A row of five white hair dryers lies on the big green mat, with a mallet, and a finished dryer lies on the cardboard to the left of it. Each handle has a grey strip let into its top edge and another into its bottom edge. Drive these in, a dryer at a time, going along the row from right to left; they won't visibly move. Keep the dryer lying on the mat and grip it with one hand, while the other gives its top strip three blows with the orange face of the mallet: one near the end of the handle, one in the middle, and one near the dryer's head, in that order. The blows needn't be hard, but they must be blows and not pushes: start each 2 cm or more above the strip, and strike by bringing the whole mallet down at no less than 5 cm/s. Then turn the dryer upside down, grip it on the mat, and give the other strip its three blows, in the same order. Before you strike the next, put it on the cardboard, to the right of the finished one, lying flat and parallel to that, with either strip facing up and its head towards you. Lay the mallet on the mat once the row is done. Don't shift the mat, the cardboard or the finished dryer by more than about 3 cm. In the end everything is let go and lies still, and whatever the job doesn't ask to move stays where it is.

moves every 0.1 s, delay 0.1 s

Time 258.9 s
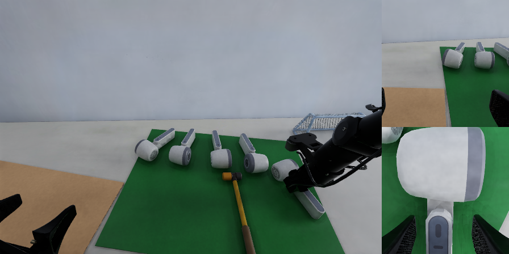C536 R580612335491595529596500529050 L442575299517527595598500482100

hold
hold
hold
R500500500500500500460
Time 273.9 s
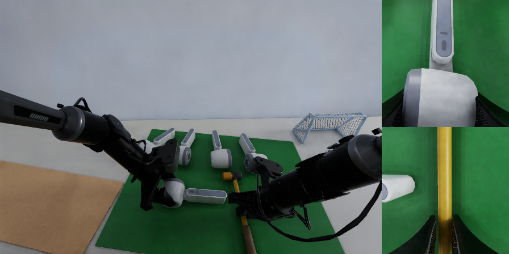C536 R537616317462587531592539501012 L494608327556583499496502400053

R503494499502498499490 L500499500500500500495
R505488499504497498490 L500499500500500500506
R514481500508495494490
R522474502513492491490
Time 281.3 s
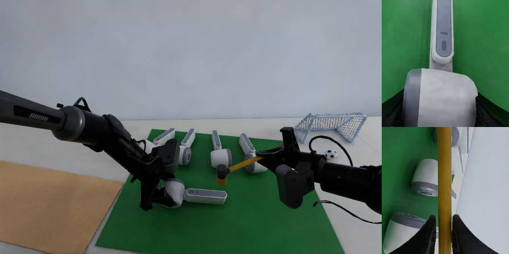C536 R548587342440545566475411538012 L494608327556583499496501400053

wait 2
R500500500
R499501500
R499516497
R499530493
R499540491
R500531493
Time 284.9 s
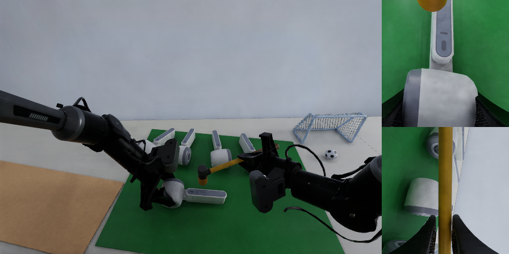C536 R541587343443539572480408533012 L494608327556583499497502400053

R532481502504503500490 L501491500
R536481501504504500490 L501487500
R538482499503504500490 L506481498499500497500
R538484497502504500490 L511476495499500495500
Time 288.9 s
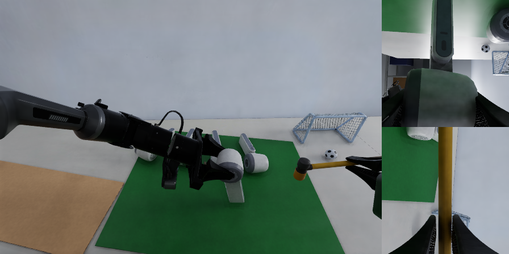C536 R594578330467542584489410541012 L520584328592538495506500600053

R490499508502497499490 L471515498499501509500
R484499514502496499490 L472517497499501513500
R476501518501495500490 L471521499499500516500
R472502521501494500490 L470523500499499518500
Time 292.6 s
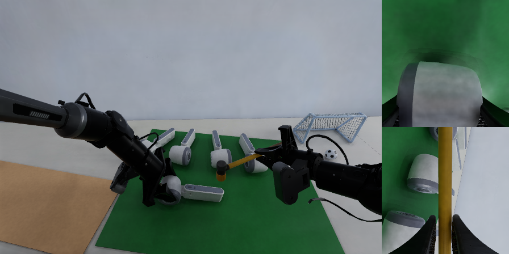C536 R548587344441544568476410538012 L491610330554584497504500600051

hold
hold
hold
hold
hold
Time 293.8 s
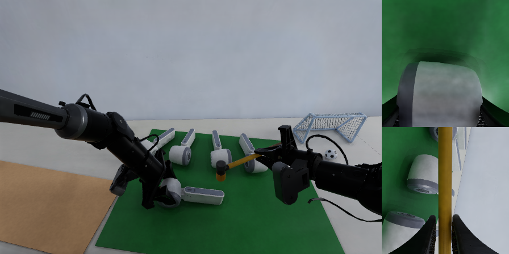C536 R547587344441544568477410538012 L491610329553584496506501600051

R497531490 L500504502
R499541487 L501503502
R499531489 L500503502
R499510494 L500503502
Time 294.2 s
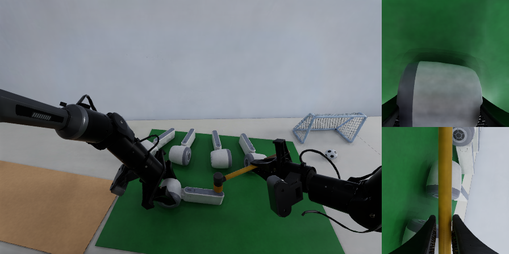C536 R547598342441544568478411539012 L491611329553584496506501600051

R499496497 L501502502
R491484499 L501502502
R482473502 L500502502
R476465505 L500502502
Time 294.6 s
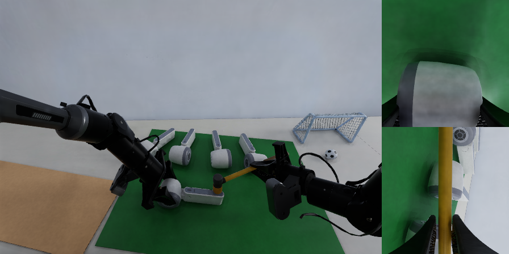C536 R545595342441545567476411538012 L491611329553584496507501600051

R481470506 L500502501
R489495501
R494520496
R496535492
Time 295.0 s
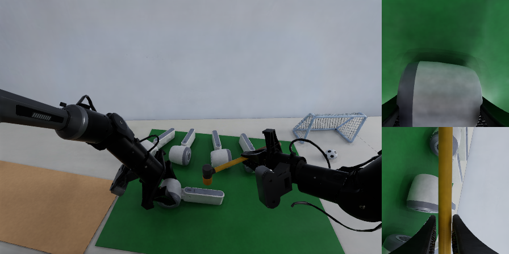C536 R540591343441545567477411539012 L491611329554584496507501600051

R497528492
R498509495
R498495497
R490484499
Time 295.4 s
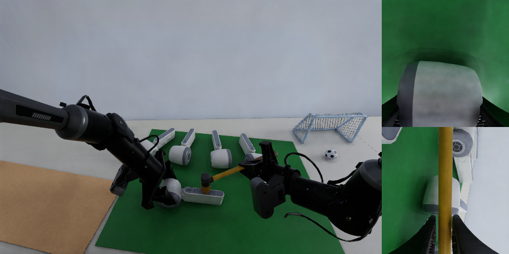C536 R539597343442544568478410539012 L491611329554584496506501600051

R482472502
R477464505500498500490
R481468506
R488495501
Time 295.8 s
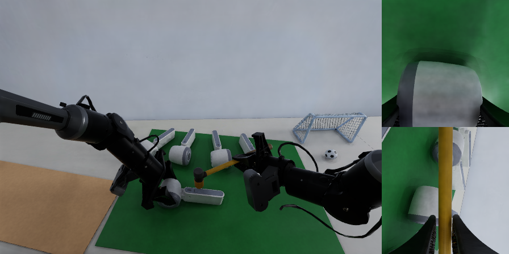C536 R533589344441545567476411538012 L491611329554584496506501600051

R493520495
R495535492
R497527492
R499508495
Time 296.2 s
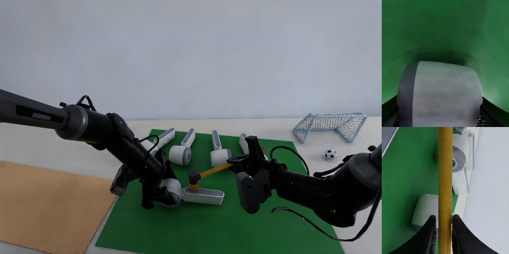C536 R531597343441545567478411540012 L491611329554584496506501600051

R499494498
R505488500503500500490
R510482502505501500490
R521476504506503500490
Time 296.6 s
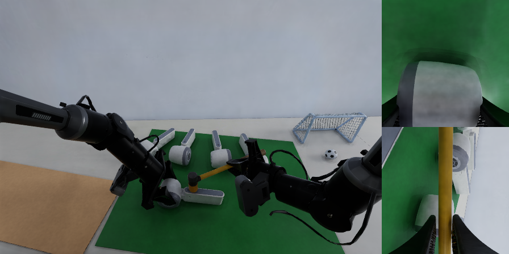C536 R532595343442544569478410538012 L491611329554584496506501600051

R531473506507505501490
R535473506507505501490
R538477504505505501490 L500499500
R539479502505505501490 L499496500
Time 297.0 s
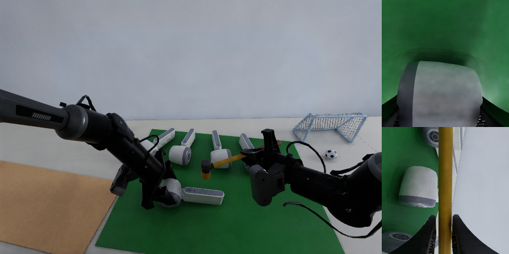C536 R543587347447539575481408534012 L491611329554584496506501600051

R540481501504506500490 L497494500499498500500
R526486498503504500490 L498494500
R526487497503504500490 L488489501500495500500
R532489495502505500490 L478483501500493500500
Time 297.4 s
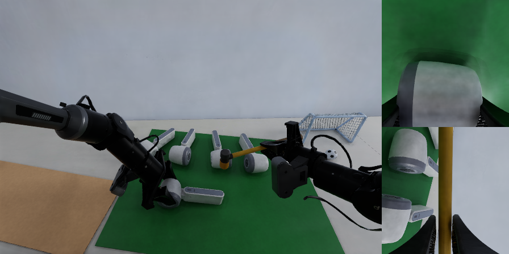C536 R554583348452537580483407533012 L491611329554584496505502600051

R534490495502505500490 L475481500500493500500
R532490494502505500490 L467478502501490500500
R529491493502504500490 L461478502502489500500
R529491492502504500490 L455479500501487500500
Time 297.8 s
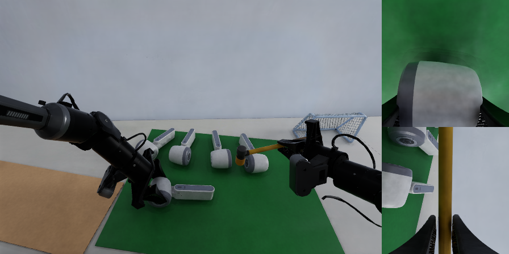C536 R566581347458537583485407533012 L481607328554584501494503600051

R519492493502502500490 L468483500501491500500
R516493493502502500490 L468485500501492500500
R518493492501503500490 L464485499501491500500
R522493490501504500490 L456484498501488500500
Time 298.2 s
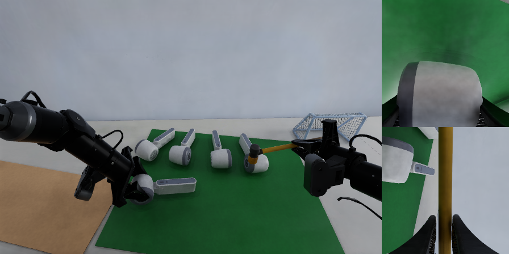C536 R574580346462536585486407533012 L470605328553584507481504598051

R516494492501503500490 L466486499502492500500
R515495491501502500490 L467486499502492500500
R516495490501503500490 L463487498502491500500
R519495489501503500490 L457486497502489501500
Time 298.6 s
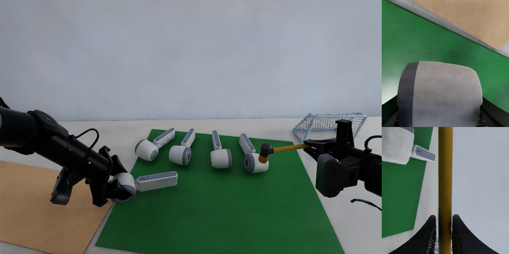C536 R581579345467537587487407534012 L459603327552584514468504595051

R513495491 L467487498502492501500
R512495491501502501490 L467487498502493501500
R512495490501502500490 L463488498502491501500
R516494489501503500490 L457488497502489500500
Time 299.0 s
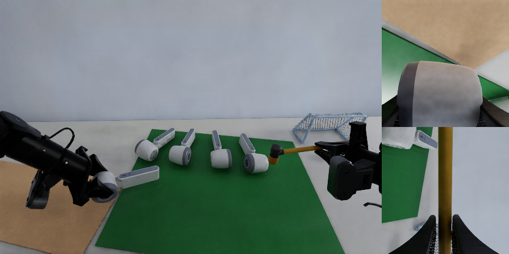C536 R586579343470537588488407535012 L447602327550584521456504590051

R510495491 L467489497502493501500
R509496491501502501490 L467489497502493501500
R510496490501502501490 L464488496501492501500
R514496488501503500490 L457488496501489501500
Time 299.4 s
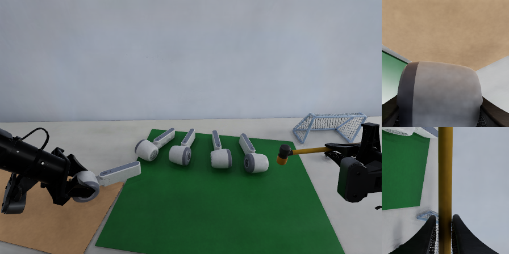C536 R591579341474537589489407536012 L436601327547584527446504584051

R509496490 L467489497501493501500
R508496490501502500490 L467488497502493502500
R508496490 L462487498502491502500
R510496488500502501490 L456487499502489502500
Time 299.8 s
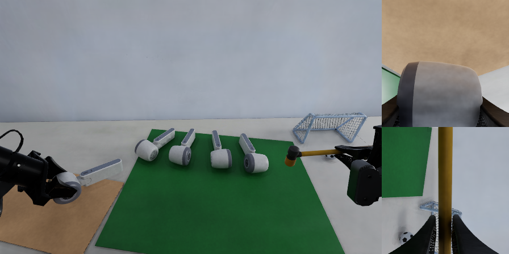C536 R596578338477538590490407536012 L425601325544584531436505577051

R506496491 L465487500503492502500
R506496491501502501490 L465488499502492502500
R508498490500502500490 L462489498501492501500
R510498488500503500490 L456489498501489501500
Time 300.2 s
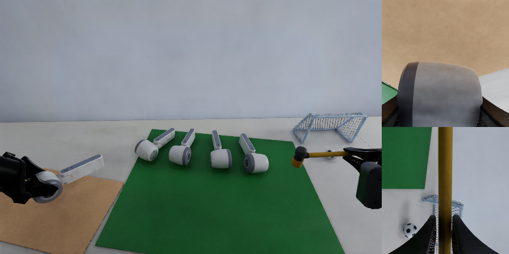C536 R600578336480538590492408537012 L413599325539584537427503568051

R506497490 L466490498501492502500
R505498490 L466491498501492502500
R506498490500501500490 L462491497501491502500
R508498488500502500490 L455490497501488501500
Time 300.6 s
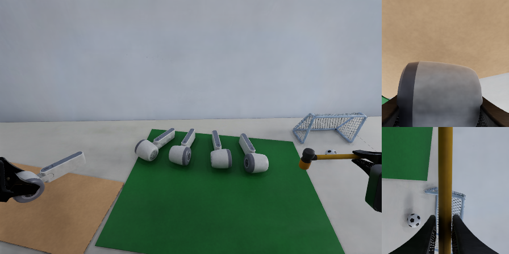C536 R603578333482539590492408538012 L402599324534584542420503559051

R505498491 L465490497500491501500
R504498491501502501490 L465491497500491501500
R505498490501502501490 L462491497500490501500
R506498488500502501490 L456491496500488501500
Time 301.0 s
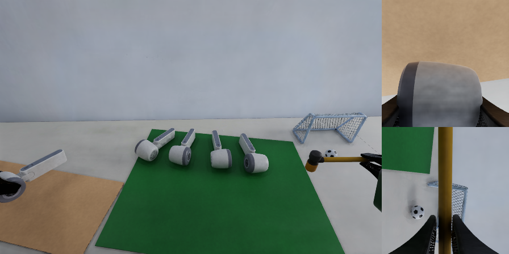C536 R607578331486539591494408539012 L391599324529584546413503549051

R503498491 L466491497500491501500
R502498491500501501490 L465492496500491501500
R504498490500502500490 L461494496500490501500
R506498488 L454494496500487502500
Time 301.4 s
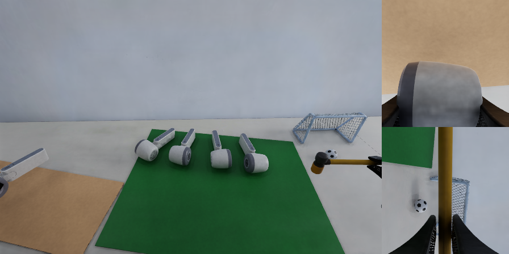C536 R609578329488540591495408539012 L379600324523584548408503539051

R503499491 L465493496500491502500
R503499490500501501490 L466497496501491502500
R503498489500502501490 L467500496501491502500
R504498489 L466501496501491503500
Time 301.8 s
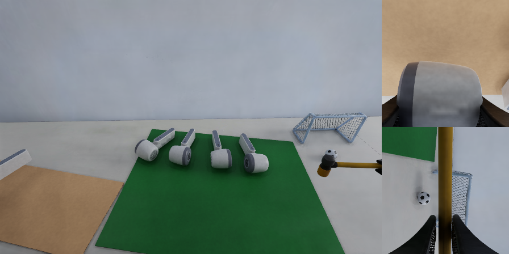C536 R612578326490541591496409541012 L370602322519585550404504529051

R504499488500502501490 L473503498501493503500
R504499488500502501490 L480504500501495503500
R503499489500502501490 L486503500502496502500
R501499490 L489501500502498502500
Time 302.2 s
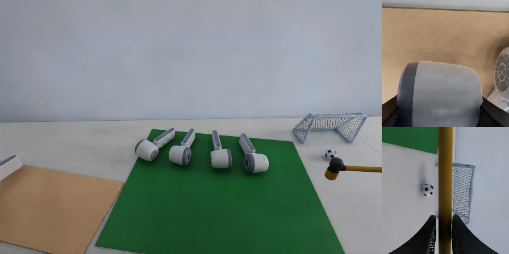C536 R616578323493542591497409542012 L365607322516585550403504523051

R500499491501501501490 L492499499502499503500
R499498492501501501490 L495499497
R499498492501501501490 L497500497
R498499494 L496497497
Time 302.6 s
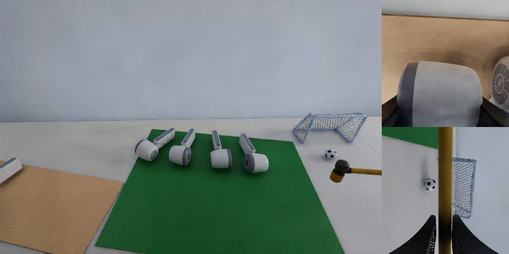C536 R617579321495542591498409542012 L364610322515585551403503522051

R498499494501501501490 L496497497
R497499494 L497497497
R497499495 L497496497
R496498496 L496495497
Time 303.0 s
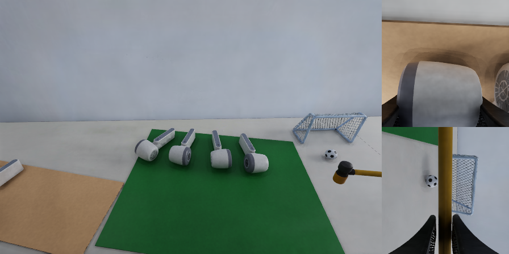C536 R618579320497542591499409542012 L364611321514584552402503522051

R495498497 L496495497
R494498498 L496495497
R495498498 L496494497
R495498498 L496495497
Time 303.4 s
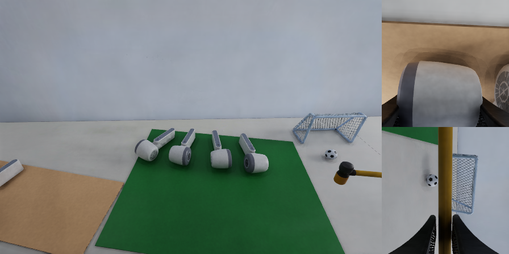C536 R618579319497542591499409542012 L364611321514584552402503522051

R495498499 L497495498
R497499499 L497495498
L497496498
L498496500
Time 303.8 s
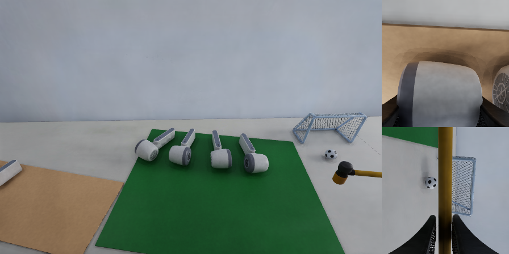C536 R617578319496541591500409541012 L364611320513584552402503521051

L500497501
L501498501
L500498501
hold
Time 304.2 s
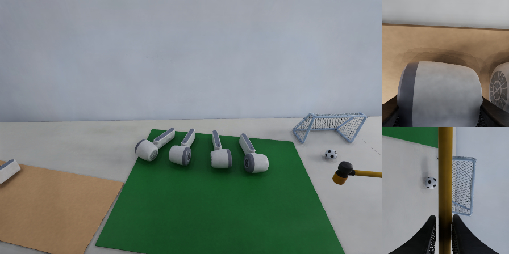C536 R617578319496541591499409541012 L363610320513585552402502521051

hold
hold
hold
L500499501500500499514
L500499501500500499514
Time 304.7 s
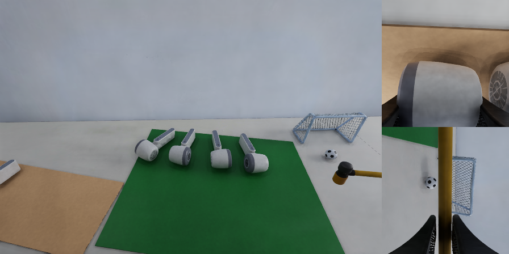C536 R617578319496541591499409541012 L363610320513585552402501521055

L501500500500500500509
L502501499
L502502499
L501502499
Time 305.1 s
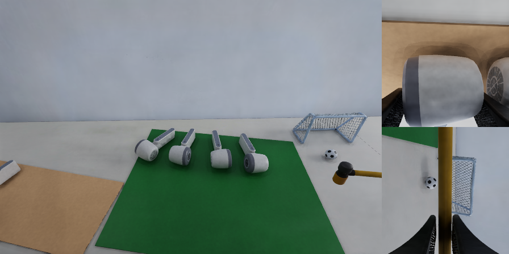C536 R617578319496541591499409541012 L363609321512584552402501522064

L501495496
L500488493
L499473489
L498460485500501501500
L498454492501504506500
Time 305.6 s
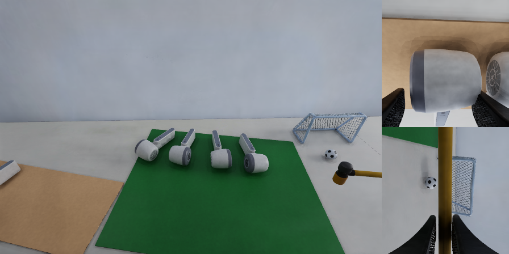C536 R617578319496541591499409541012 L363602318513585552403501522064

L500454500501507510500
L506464512500512511500
L512473521498515512500
L518482527497518511500
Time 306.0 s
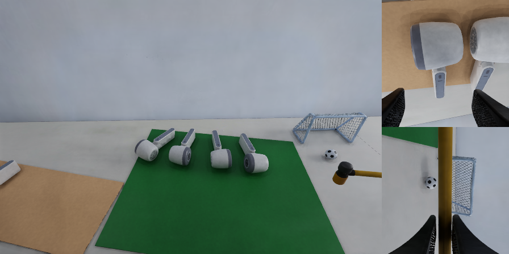C536 R617578319496541591499409541012 L364589321508586550407488535064

L520487529496519511500
L521491529496519511500
L521493530496519511500
L523495530496519510500
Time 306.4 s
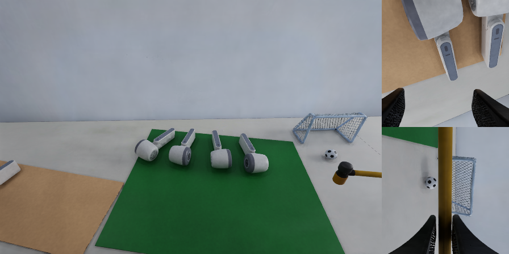C536 R617578319496541591499409541012 L371586330509589545418481553064

L523496530496519510500
L525500529495519510500
L526502529495519510500
L527503529495519510500
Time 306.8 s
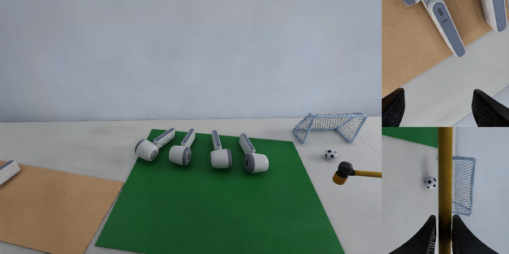C536 R617578319496541591499409541012 L379584340508592539434475571064

L528502530496519510500
L529503529496519511500
L530503529497519511500
L532503529497520511500
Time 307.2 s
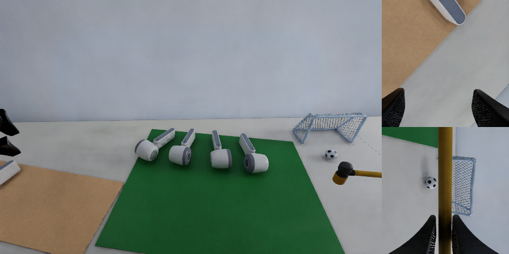C536 R617578319496541591499409541012 L389585349506594533455473585064

L533503529498519511500
L522502520498513508500
L523502519499513508500
L527502521499514509500
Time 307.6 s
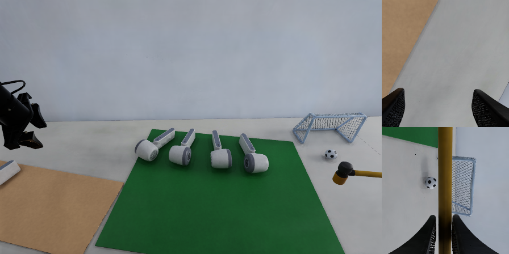C536 R617578319496541591499409541012 L398585356503595530473471592064

L521502518499512507500
L527502520499513508500
L530503520499514509500
L525503517500512508500
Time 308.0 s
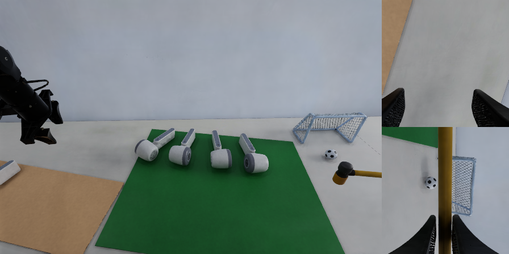C536 R617578319496541591499409541012 L407585363498596529490471595064

L529503517500513508500
L532502519501514508500
L527501518501512507500
L531501518501513508500
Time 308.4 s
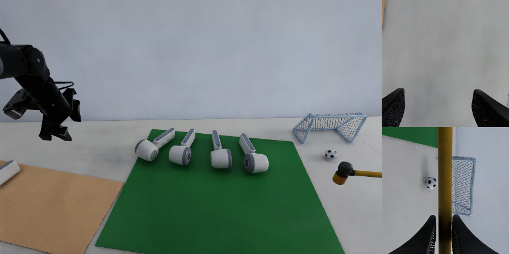C536 R617578319496541591499409541012 L418586368495595529508471595064

L534501518501514509500
L531502516501512508500
L534502514501513508500
L536502514502513508500
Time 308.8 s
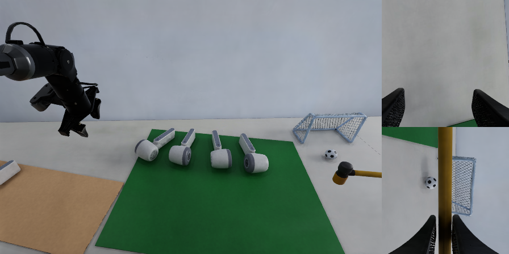C536 R617578319496541591499409541012 L428586372492595531523472593064

L534501513502512508500
L537501513502513508500
L539501513503513508500
L537502511503512508500
